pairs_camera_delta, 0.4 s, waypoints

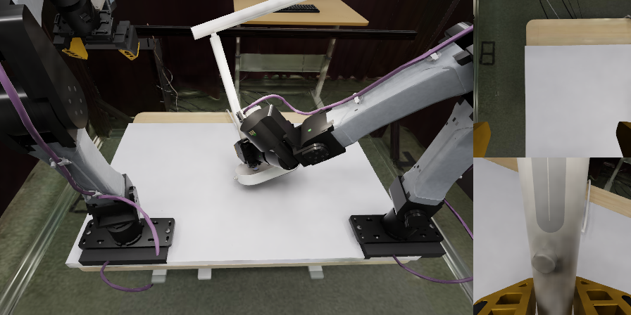R 24 -35 631, -42 -17 89, 85 -41 32, 21. L -286 -230 538, -3 29 96, 100 0 3, 93. Camera 541, 2 -70 -71

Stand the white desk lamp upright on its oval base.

R: position x=+0 y=-48 z=+3 rotation rx=+15.8 ry=+2.3 rz=+13.6 grip=-21
